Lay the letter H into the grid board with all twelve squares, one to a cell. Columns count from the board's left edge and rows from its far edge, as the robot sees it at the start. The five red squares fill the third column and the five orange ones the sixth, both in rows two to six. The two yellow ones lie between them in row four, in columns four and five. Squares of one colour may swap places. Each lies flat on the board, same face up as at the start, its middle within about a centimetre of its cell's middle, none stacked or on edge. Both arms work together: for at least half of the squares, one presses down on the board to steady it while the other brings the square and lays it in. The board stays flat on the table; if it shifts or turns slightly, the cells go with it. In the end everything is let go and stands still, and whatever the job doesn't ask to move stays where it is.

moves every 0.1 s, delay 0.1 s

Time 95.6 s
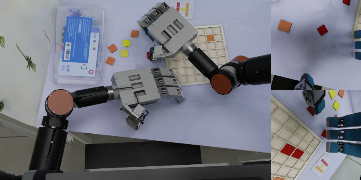C574 R512717355501599515514515402018e607649306 L506718296485598487566520573141e432689233

R476503497499499506500e494527490
R479508498499500506500e494532486
R487513499499501504500e494530486
R495512500e496519490
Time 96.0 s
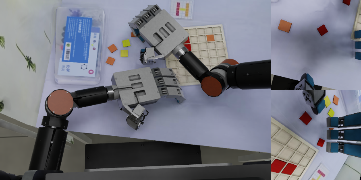C574 R503720354493599514514515402018e605658303 L506718296485598487566520573141e432689233

R499506499e498507496
hold
hold
hold
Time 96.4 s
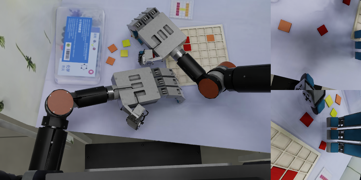C574 R503721354493599513513514402018e605662301 L506718296485598487566520573141e432689233

hold
R501505500
R503510500
R502508500
R501505500e492493502
R506502500e498489505
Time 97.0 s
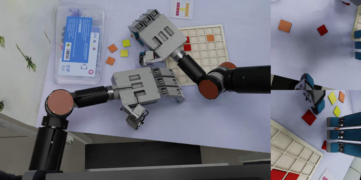C574 R504724354492599513513514402018e604662300 L506718296485598487566520573141e432689233

R512500501
R510500501
R510500501
R513500501
